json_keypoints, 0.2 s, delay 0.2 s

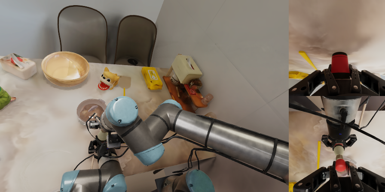R 303 -102 175, 35 0 -94, 1 100 0, 33. L 308 -105 44, 82 0 -57, 0 100 -1, 52. Camera -3 1 773, 57 -40 -72, -25 -92 31
{"right": {"points": [260.0, -101.5, 287.4, 302.3, -128.6, 175.2, 302.8, -75.4, 175.1]}, "left": {"points": [209.3, -104.2, 113.0, 307.7, -68.5, 44.2, 307.9, -140.5, 44.7]}}

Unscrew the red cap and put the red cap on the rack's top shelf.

{"right": {"points": [261.0, -101.4, 298.6, 303.4, -111.3, 186.4, 303.4, -91.3, 186.4]}, "left": {"points": [207.8, -104.1, 112.7, 305.8, -88.2, 43.5, 305.8, -120.3, 43.6]}}
